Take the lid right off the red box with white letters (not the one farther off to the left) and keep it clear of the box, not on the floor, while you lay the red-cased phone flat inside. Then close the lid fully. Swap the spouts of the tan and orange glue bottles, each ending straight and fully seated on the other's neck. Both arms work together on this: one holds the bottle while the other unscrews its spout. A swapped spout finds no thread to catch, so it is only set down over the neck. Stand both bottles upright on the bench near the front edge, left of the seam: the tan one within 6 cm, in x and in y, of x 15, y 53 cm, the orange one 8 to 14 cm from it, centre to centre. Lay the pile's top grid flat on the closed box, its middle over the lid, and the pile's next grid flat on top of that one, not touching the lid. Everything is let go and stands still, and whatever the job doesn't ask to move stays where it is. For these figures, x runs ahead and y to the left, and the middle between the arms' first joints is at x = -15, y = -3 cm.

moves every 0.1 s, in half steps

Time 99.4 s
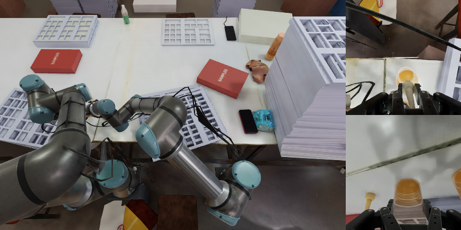C559 R361734397430564532459500409059 L360713366500600499400500501026

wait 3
L499502502
L499504502
L500504500
L500506500
L502508501
L503508499
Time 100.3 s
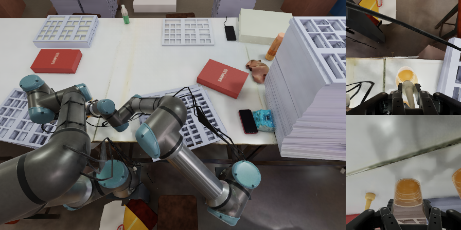C559 R361734397430564532459500409059 L360714367500600500400500501026

L503510499
L501510498
L501510498
L501510498
L501510498
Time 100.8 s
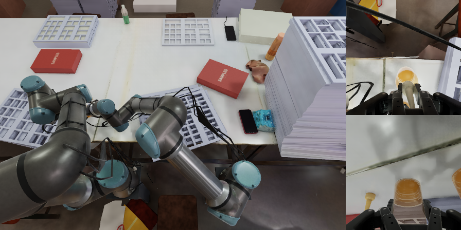C559 R361734397430564532459500409059 L360715367500600500400500501026

L501508498
L500506500
L500504500
L500504500
L503504499
L503502499
hold
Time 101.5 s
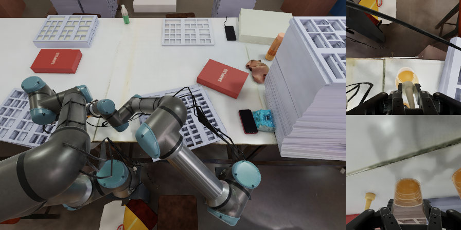C559 R361734397430564532459500409059 L360716367500600500400500501026

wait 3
L500504500
L500508500
L498510499
L497510501
L498508499500500500522
L498506499500500500522
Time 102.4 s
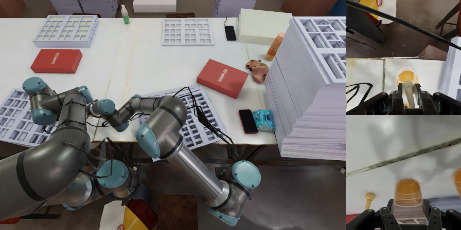C559 R361734397430564532459500409059 L360717367500600500400500501026

L500504500500500500522
L500502500500500500522
L500490500500500500520
L498478499
L498466499
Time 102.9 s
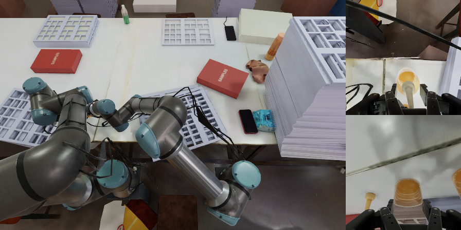C559 R361734397430564532459500409059 L360717366500600499400500501048

L497454501
L499450502
L499448502
L499448502
L499448502
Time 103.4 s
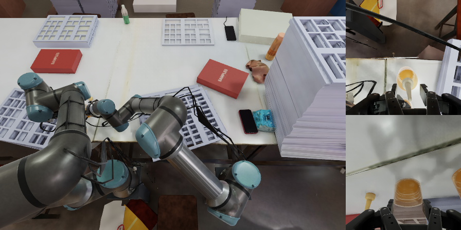C559 R361734397430564532459500409059 L360711366500600499400500501048

L499448502
L499446502
L499446502
L499446502
L499458502
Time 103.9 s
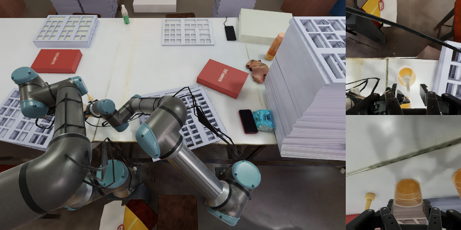C559 R361734397430564532459500409059 L360703366500600499400500501048

L500470500
L500482500
L500490500
L499494502
L499496502
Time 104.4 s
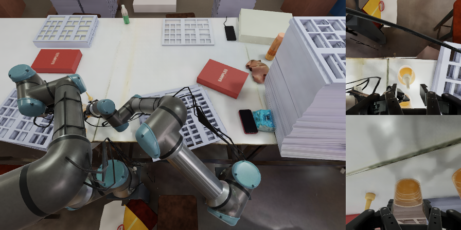C559 R361734397430564532459500409059 L360700366500600499400500501048

L499496502
hold
hold
hold
L495500515
L488504562
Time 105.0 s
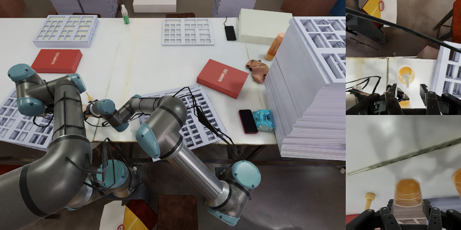C559 R361734397430564532459500409059 L360699367500600500400500501048

L477510629
L470526705
L470550775
L478548732
L489574763
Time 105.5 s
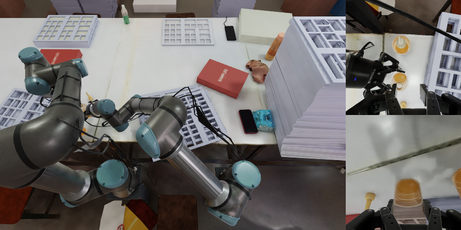C559 R361734397430564532459500409059 L356703396500600500400500501048

L495562692
L506588718
L514608729
L515592683
L520598674
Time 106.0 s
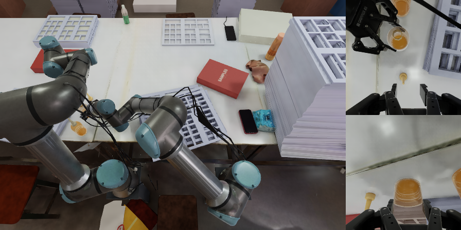C559 R361734397430564532459500409059 L356715428500600500400500501048

L520582635
L515560596
L511540559
L507524534
L504514515
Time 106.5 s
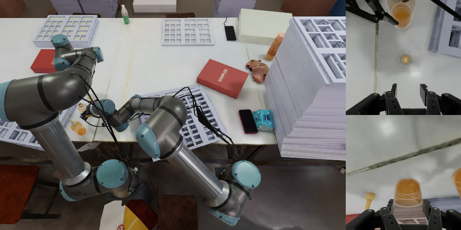C559 R361734397430564532459500409059 L358723442500600500400500501048

L503508508
L501506503
L502504501
hold
hold
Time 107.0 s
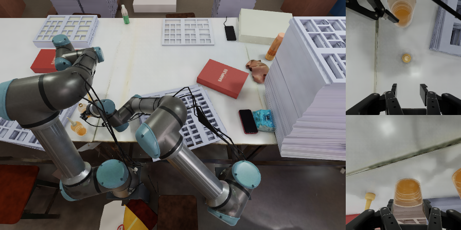C559 R361734397430564532459500409059 L358724442500600500400500501048

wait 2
L499524482
L497576442
L497622401
L497630385
L499602406
L500566435
